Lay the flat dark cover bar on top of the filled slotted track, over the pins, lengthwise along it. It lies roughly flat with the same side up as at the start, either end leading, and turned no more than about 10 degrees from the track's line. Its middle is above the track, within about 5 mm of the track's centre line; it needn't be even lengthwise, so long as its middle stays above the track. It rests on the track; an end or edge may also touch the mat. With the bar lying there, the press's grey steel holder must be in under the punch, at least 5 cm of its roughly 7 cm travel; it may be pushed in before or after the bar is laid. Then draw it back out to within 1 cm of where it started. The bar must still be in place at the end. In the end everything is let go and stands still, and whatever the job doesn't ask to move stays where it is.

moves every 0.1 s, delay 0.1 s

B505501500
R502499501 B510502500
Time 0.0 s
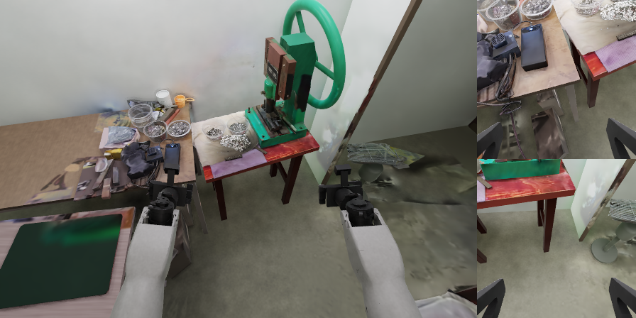C551 R582678365506558581599486502089e576652212 L441678364490558581598518499089e447652212 E500551

R503499501 B514503500
B518504500
B519504500
B519505500
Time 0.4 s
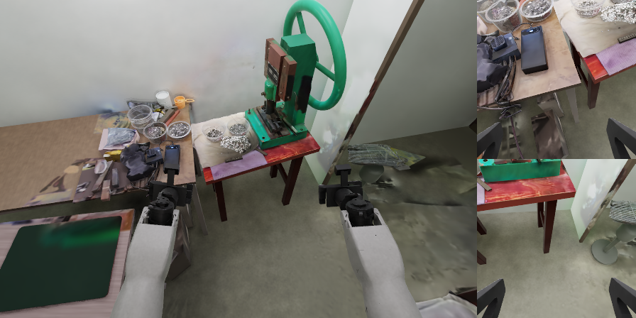C551 R586679365507558581599486502089e580654213 L445679365491558581598518498090e451653213 E500551

B519505500
B519505500
B519505500
B519505500
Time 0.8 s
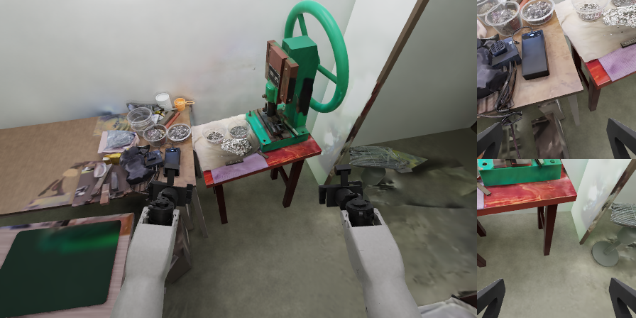C551 R584677365507558581599486502089e578652212 L442677365491558581598518498090e449651213 E500551

B519505500
B519505500
B519505500
B520505500
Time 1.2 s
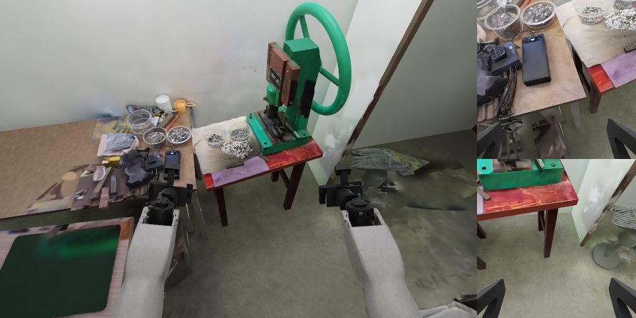C551 R586681360507558581599486502089e579655208 L444681361491558581598518498090e450655209 E500551

B520505500
B520505500
B519505500
B519505500
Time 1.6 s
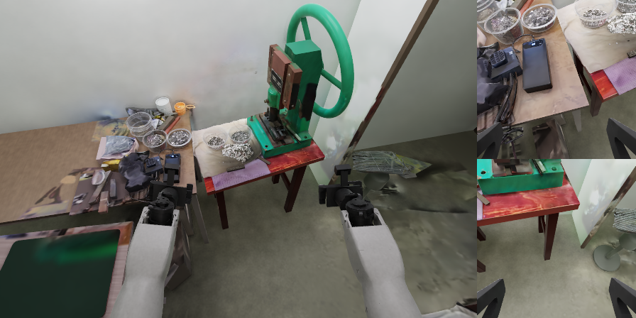C551 R585676366506558581599486502089e579651213 L443676366490558581598518499090e450650213 E500551

B519505500
B519505500
B519505500
B519505500
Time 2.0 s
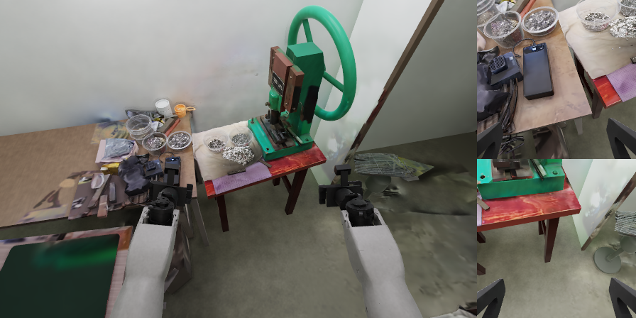C551 R589680369507558581599486502089e583654216 L448680369491558581598518498090e454654217 E500551

B519505500
B519505500
B520505500
B520505500
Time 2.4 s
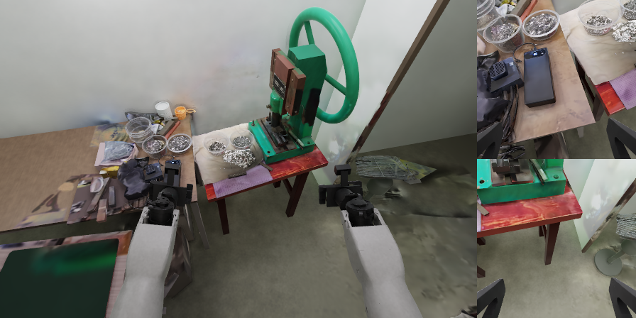C551 R582675367507558581599486502089e575649215 L440675368491558581598518498090e446649216 E500551

B520505500
B519505500
B519505500
B519505500
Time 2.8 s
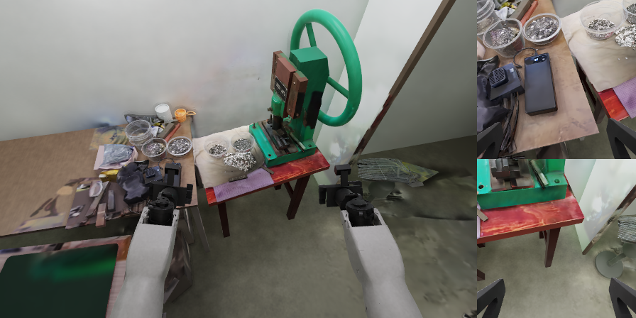C551 R585679365507558581599486501089e578653213 L443679366491558581598518498090e449653214 E500551

B519505500
B519505500
B519505500
B519505500
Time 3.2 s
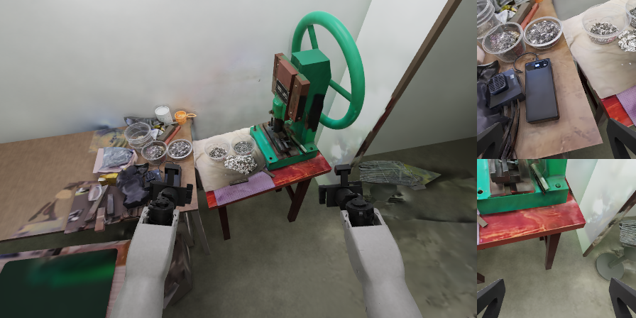C551 R586679366508558581599486501089e577654214 L444679368492558581598518497090e448653216 E500551

B519505500
B519505500
B519505500
B520505500
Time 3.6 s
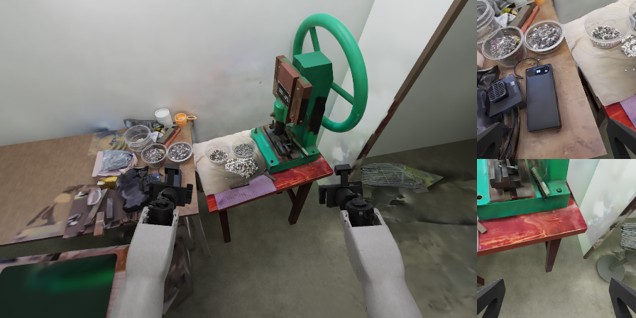C551 R582676365508558581599486501089e574651213 L440677367492558581598518497090e445651215 E500551

B520505500
B520505500
B519505500
B519504500
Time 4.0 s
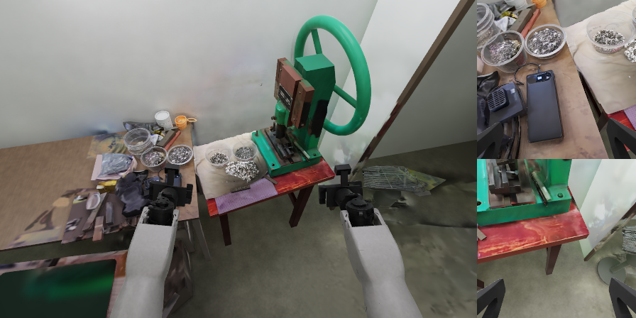C551 R585681365507558581599486502089e578656212 L443681366491558581598518498090e449655213 E500551

B519504500
B519504500
B519505500
B519505500
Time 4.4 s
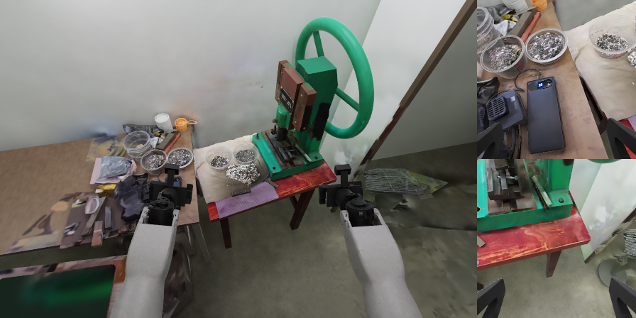C551 R580681362507558581599486502089e574656209 L438682362491558581598518498090e445656210 E500551

B519505500
B519505500
B520505500
B520505500
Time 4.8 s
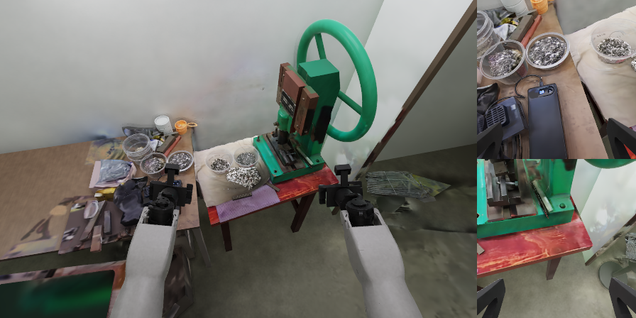C551 R584675365507558581599486501089e577650212 L443675366491558581598518498090e448650214 E500551

B520505500
B519505500
B519505500
B519505500
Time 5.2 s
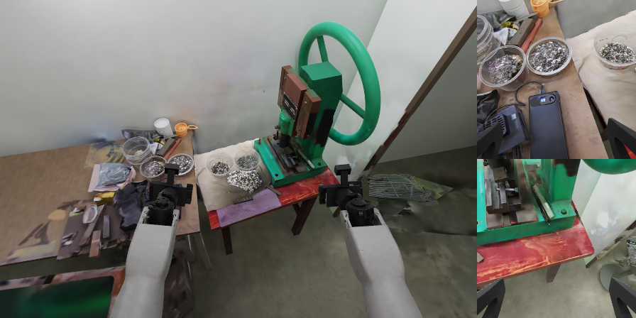C551 R583680364506558581599486503089e578654212 L442680364490558581598518499090e449654211 E500551

B519505500
B519505500
B519505500
B519505500
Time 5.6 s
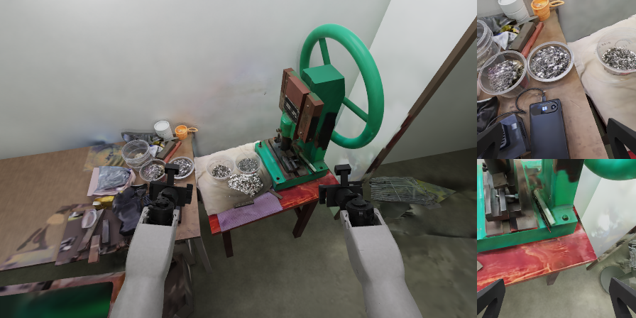C551 R582679364507558581599486502089e575653211 L440679364491558581598518498090e446653212 E500551

B519505500
B519505500
B520505500
B520505500
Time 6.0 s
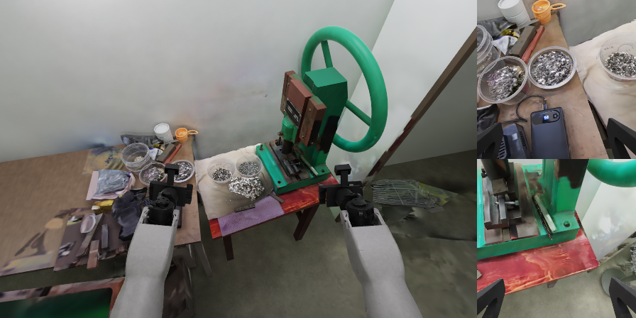C551 R583674368507558581599486502089e576648215 L441674369491558581598518498090e447648216 E500551

B520505500
B519505500
B519505500
B519505500
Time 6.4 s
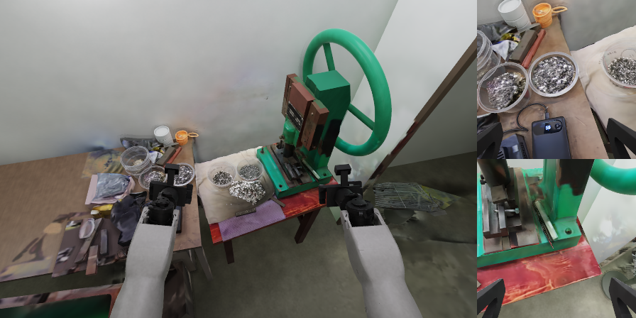C551 R587678367506558581599486502089e581653214 L445679367490558581598518499090e452653215 E500551

B519505500
B519505500
B514504500
B510503500
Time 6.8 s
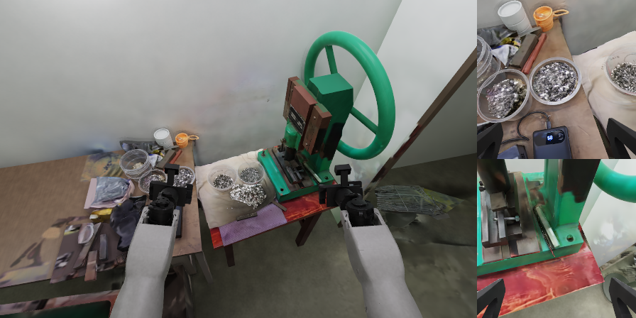C551 R588679370506558581599486502089e582653217 L446679370490558581598518499090e453653217 E500551

B505502500
hold
hold
hold
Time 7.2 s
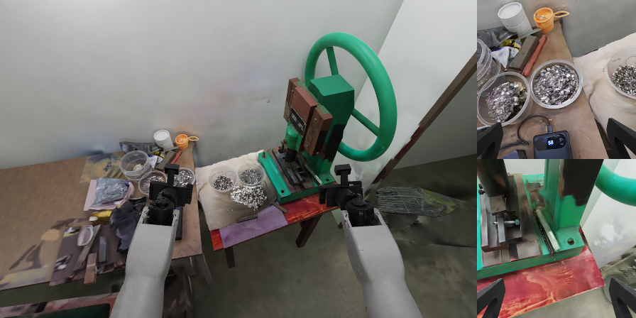C551 R582680362507558581599486502089e575654210 L440680363491558581598518498090e446654211 E500551

R497502499499498500460
R495505499498497500460
R490511498495492499460
R484517497492488498480
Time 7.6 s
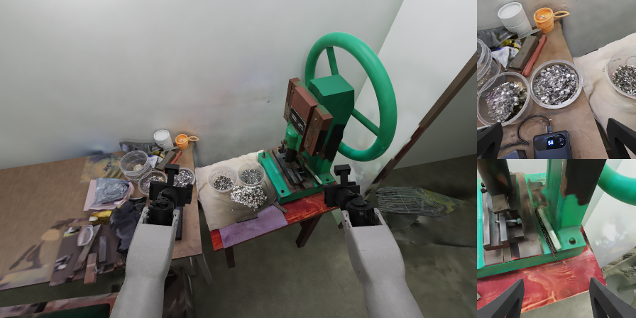C551 R581681362505560580599486505048e577654210 L440680363491558581598518498090e446654211 E500551

R479525496488482497500
R477528497486479496500
R477531498485477495500
R479530499485477495500
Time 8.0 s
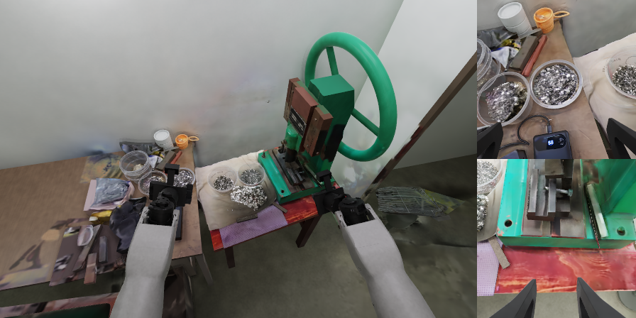C551 R568693359485573566593488534034e589652215 L440680363491558581598518498090e446654211 E500551

R477532502486477495500
R477534506487478495500
R480532510489482496500
R481529512491485497500
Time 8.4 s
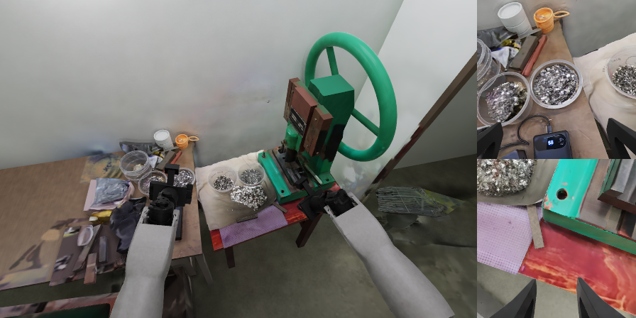C551 R556708357471586542577495564034e601646230 L440680363491558581598518498090e446654211 E500551

R484522511494489497500
R487517510495492498500
R490510507497495499500
R494507504498497500500
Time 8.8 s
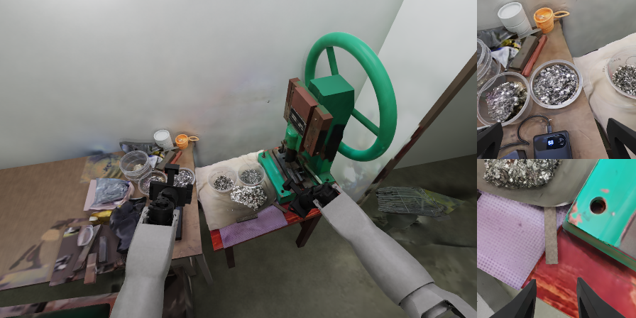C551 R550717360468590529566499575034e599643243 L440680363491558581598518498090e446654211 E500551

R497502502
hold
hold
hold
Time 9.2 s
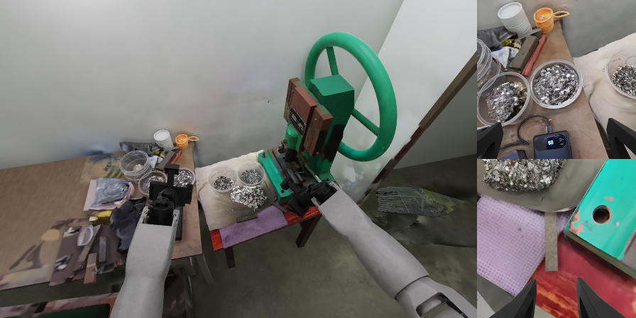C551 R549718361467590528565500576034e598642245 L440680363491558581598518498090e446654211 E500551

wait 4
R494508503
R491515505501499499500
R488517504
R491508504
R495504506
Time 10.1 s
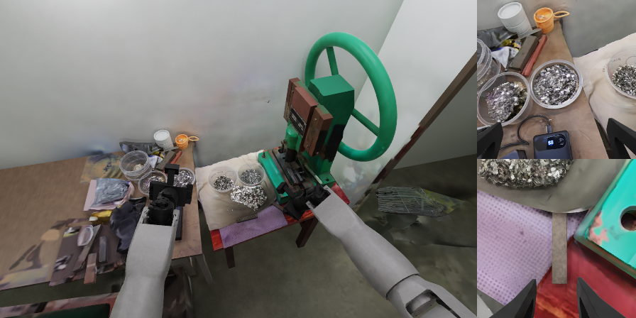C551 R545724360467591527564500577034e594643247 L440680363491558581598518498090e446654211 E500551

R497505506
R499507505
R498507503
R497503503
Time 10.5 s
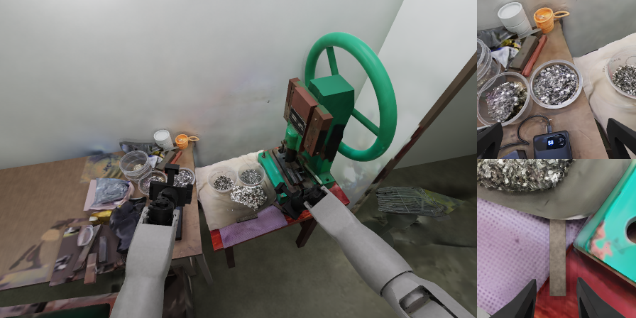C551 R545727362468591527564500577034e592643248 L440680363491558581598518498090e446654211 E500551

R497503503
R499504504
R499506504
R499503503
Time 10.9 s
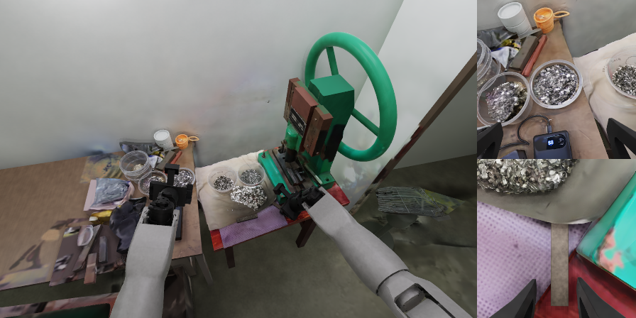C551 R544729362467591527564500577034e590643249 L440680363491558581598518498090e446654211 E500551

R499501502
hold
hold
hold
R501500501500499500465
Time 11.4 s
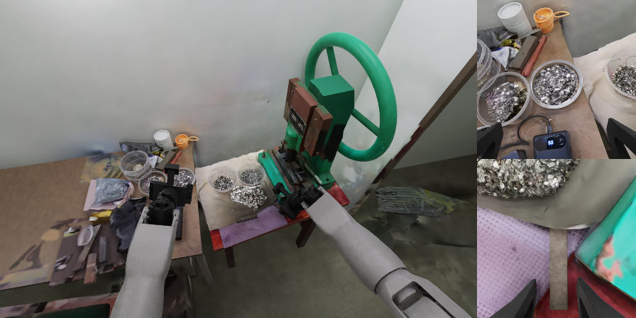C551 R543729363467590527564500577034e589643250 L440680363491558581598518498090e446654211 E500551

R501500501500499500465
R503501500500500499479
R502501499500501499486
R501500500500500500486
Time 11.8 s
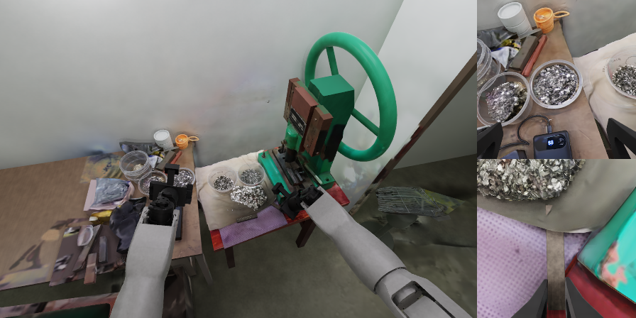C551 R543729363467590528563500578015e589643250 L440680363491558581598518498090e446654211 E500551

R500499500500500500486
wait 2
R500495500
R501490500
R501480498500499500490
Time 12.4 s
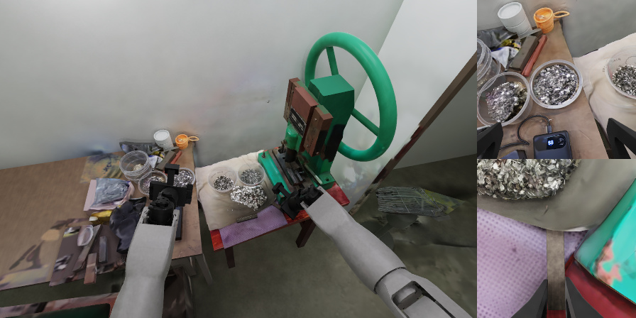C551 R543728363468591528564499577014e590643250 L440680363491558581598518498090e446654211 E500551

R501473497500497501490
R498476496500491501490
R495484494500486500490
R488492492501478500490
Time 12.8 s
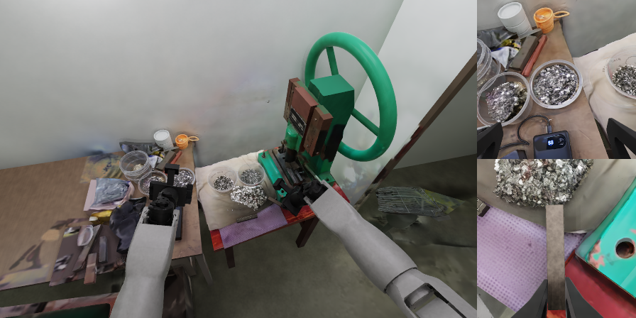C551 R542720361465591524557500582014e595641250 L440680363491558581598518498090e446654211 E500551

R485494493501474500490
R485491497501472500490
R485490499502472500490
R485491499502473501490
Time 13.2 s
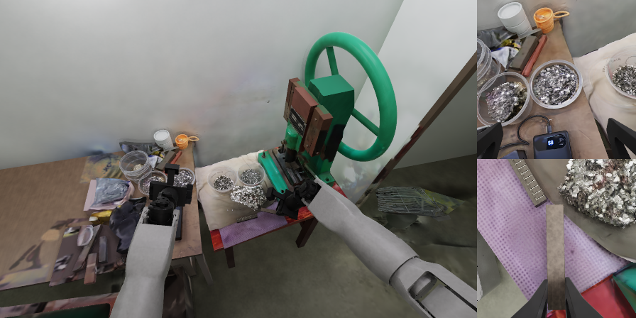C551 R535720355459591509522501598014e599637255 L440680363491558581598518498090e446654211 E500551

R486494497501474500490
R487496497500478500490
R486495498500480501490
R480498500501486501490
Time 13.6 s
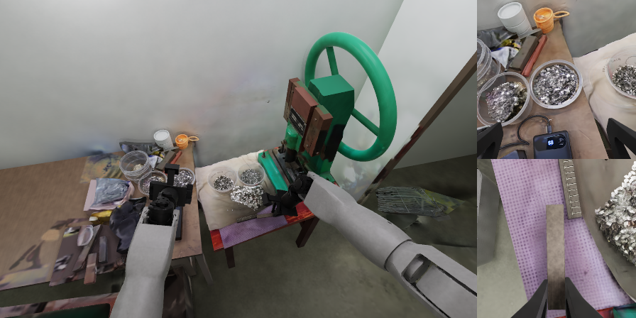C551 R531719352458591494487500599014e597633263 L440680363491558581598518498090e446654211 E500551

R478503502501491501490
R481504501500496501490
R486504500
R492501501
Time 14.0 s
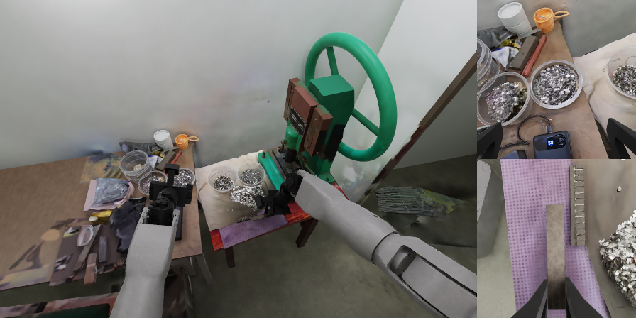C551 R524720352459590490476500597014e592633267 L440680363491558581598518498090e446654211 E500551

R496499502
R499499502
R499498502
R499498501
R499498501
hold
R498501501
R496502502
R489505503
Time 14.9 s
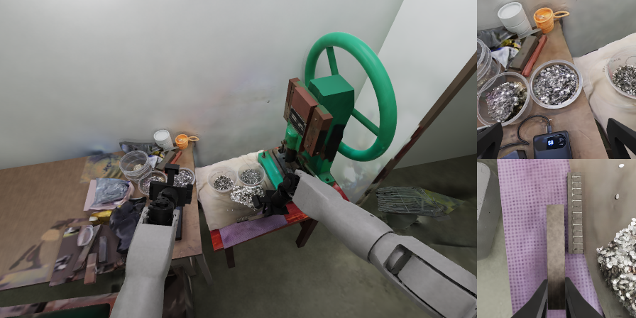C551 R523721353459590490476500597014e590633267 L440680363491558581598518498090e446654211 E500551

R481507504
R474508504
R473508504
R477507504
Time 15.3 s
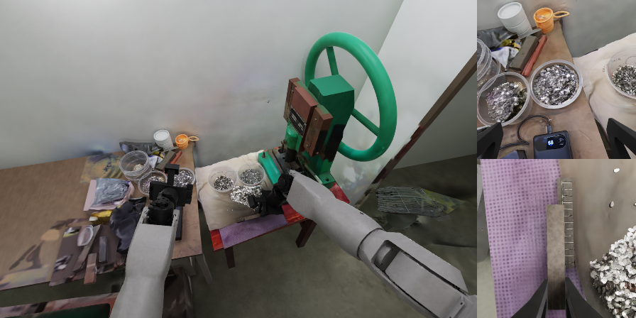C551 R518724354459591490476500597014e584633270 L440680363491558581598518498090e446654211 E500551

R483507503
R488504502
R492503501
R496501501
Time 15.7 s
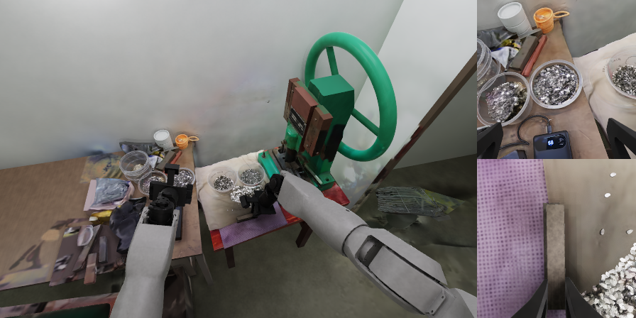C551 R512726356458590490476500597014e577632272 L440680363491558581598518498090e446654211 E500551

hold
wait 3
R500500498
R501500497
R501501495
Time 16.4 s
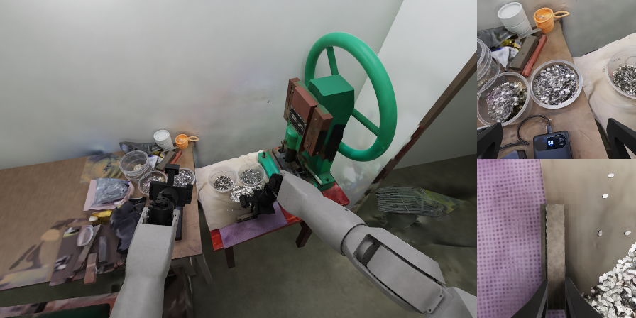C551 R512726356458590490476500597014e576632272 L440680363491558581598518498090e446654211 E500551

R501500495
R502500497
R501501498
R500502498
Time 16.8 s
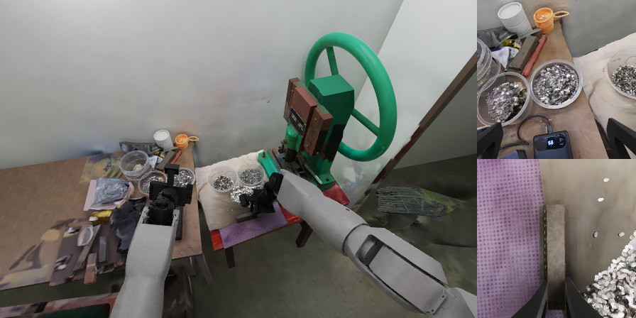C551 R511725356458590491476498597014e577632272 L440680363491558581598518498090e446654211 E500551

R500501498
hold
hold
hold
hold
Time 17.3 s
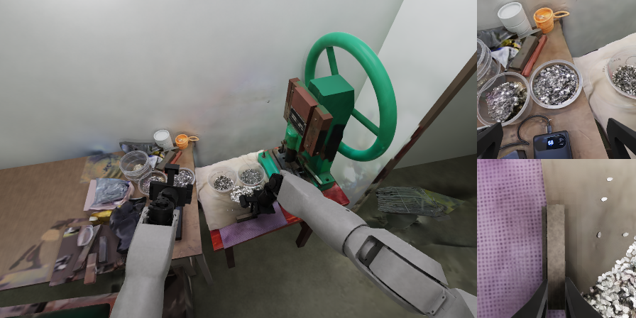C551 R511726356458590491476499597014e577632272 L440680363491558581598518498090e446654211 E500551

hold
R500501499
R501502498
R501502497
R501502496
R501502498
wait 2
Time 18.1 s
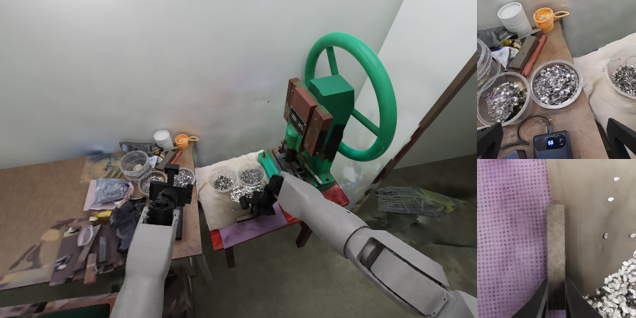C551 R512726355458590490476499597014e578633271 L440680363491558581598518498090e446654211 E500551

hold
R500499501500500500540
R500499500500500500540
R500495500500500500540
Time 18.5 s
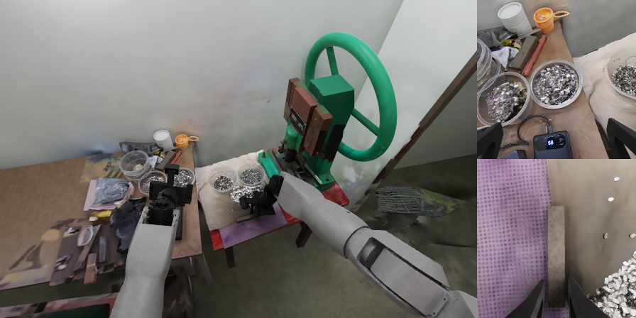C551 R512726355458590490476499597030e578633271 L440680363491558581598518498090e446654211 E500551

R500491500500500500536
R503481500501502501522
R505474499501503502511
R515479499502509505500
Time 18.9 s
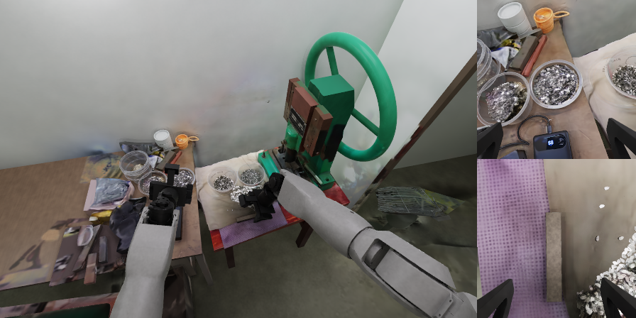C551 R511721355458590492477497597075e582633269 L440680363491558581598518498090e446654211 E500551

R522486500504515507500
R531495497505521510500
R535499491504523511500
R534500489504523512500
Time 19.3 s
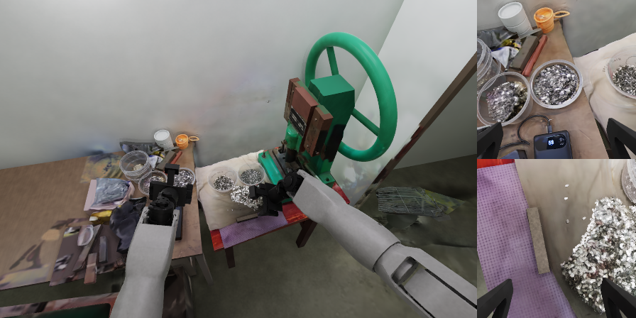C551 R519712358447584511501488599075e594637260 L440680363491558581598518498090e446654211 E500551

R522503489502514507500
R520500491503514507500
R521493496505520511500
R526488501507523514500
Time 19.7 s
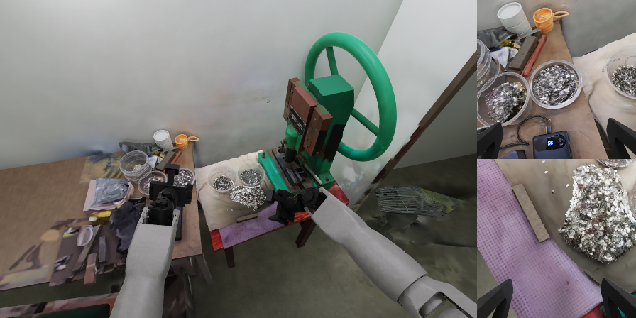C551 R529712357442576530528484595075e602641244 L440680363491558581598518498090e446654211 E500551

R521499494503515508500
R520507491502515507500
R521499499504519511500
R523492506507524514500
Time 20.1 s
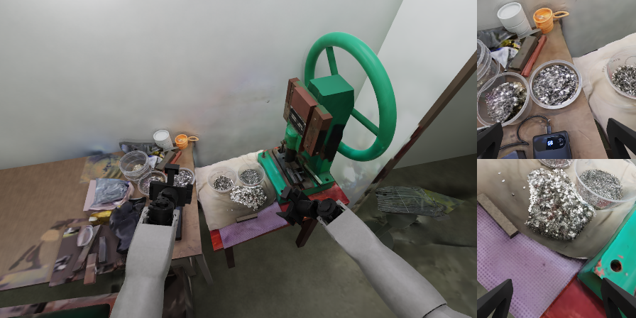C551 R540709359444565552554482582075e603645231 L440680363491558581598518498090e446654211 E500551

R523497505506523514500
R519500503505522514500
R518499505505522513500
R516499506505521512500
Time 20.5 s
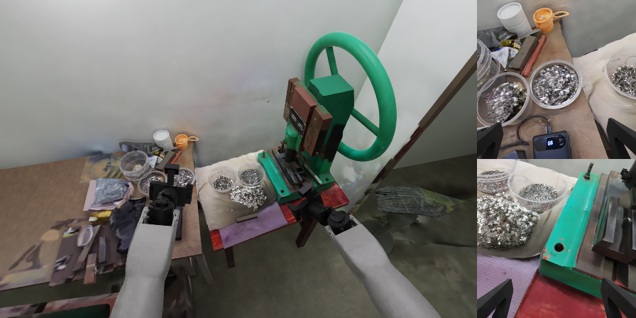C551 R552705364455548575581487557075e596649220 L440680363491558581598518498090e446654211 E500551

R516498508505519512500
R511500510504516510500
R509500513504514508500
R502500518503509506500
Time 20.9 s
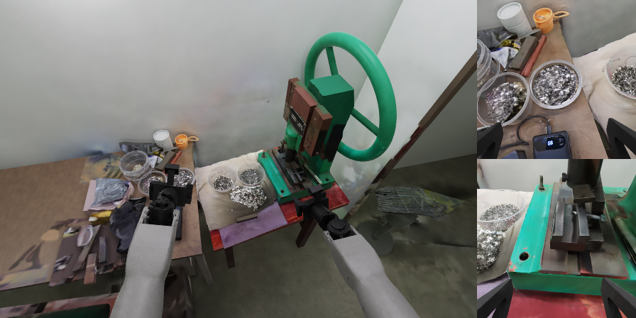C551 R560704368471537588594495533075e587652217 L440680363491558581598518498090e446654211 E500551

R497500523502505504500
R495499527501503502500
R494494530
R494495523
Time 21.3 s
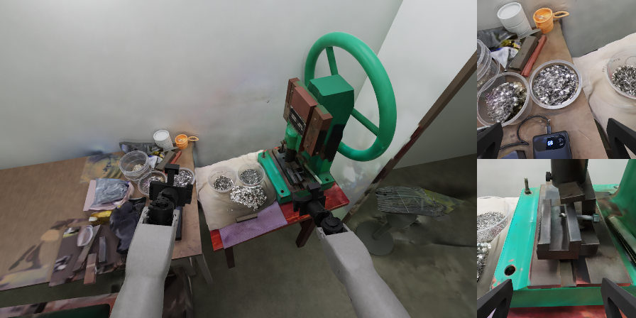C551 R559707375476535590596499526075e581653222 L440680363491558581598518498090e446654211 E500551

R496498515
R498499507
R499501502
R499503498
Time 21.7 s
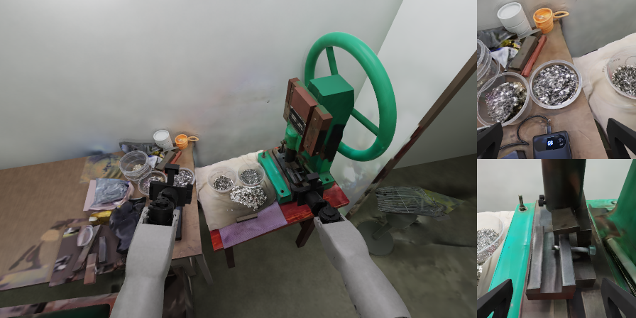C551 R559703382476533591597499525075e579652229 L440680363491558581598518498090e446654211 E500551

R498501499
hold
hold
hold
R497500500500500501460
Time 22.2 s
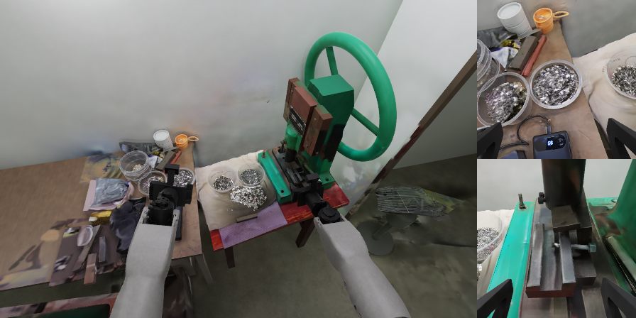C551 R559704381476533591597499525075e579652228 L440680363491558581598518498090e446654211 E500551

R496501500500500501460
R497501500500499500472
R500500500500500500492
R501500500500500500492
